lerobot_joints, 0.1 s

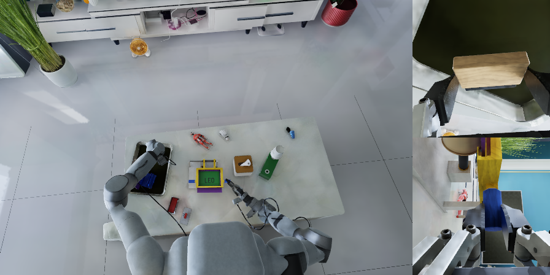R joints -58 48 -31 67 -59 5 53, 402 -112 99, 74 67 1, -1 0 100, 18. L joints -3 -58 72 -51 42 -16 43, 631 336 47, 33 19 -92, -50 86 0, 64. Camera 69 29 1474, 42 -2 -91, -7 -100 -1
{"right_j1.pos": -58.3, "right_j2.pos": 48.4, "right_j3.pos": -30.7, "right_j4.pos": 66.6, "right_j5.pos": -59.0, "right_j6.pos": 4.9, "right_j7.pos": 53.2, "right_grip.pos": 18, "left_j1.pos": -2.6, "left_j2.pos": -58.2, "left_j3.pos": 72.0, "left_j4.pos": -51.3, "left_j5.pos": 41.8, "left_j6.pos": -15.7, "left_j7.pos": 43.5, "left_grip.pos": 63}

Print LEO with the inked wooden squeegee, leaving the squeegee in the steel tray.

{"right_j1.pos": -58.4, "right_j2.pos": 48.3, "right_j3.pos": -30.5, "right_j4.pos": 66.6, "right_j5.pos": -58.8, "right_j6.pos": 4.7, "right_j7.pos": 53.1, "right_grip.pos": 0, "left_j1.pos": -1.6, "left_j2.pos": -59.9, "left_j3.pos": 72.2, "left_j4.pos": -48.5, "left_j5.pos": 42.3, "left_j6.pos": -16.1, "left_j7.pos": 41.8, "left_grip.pos": 23}
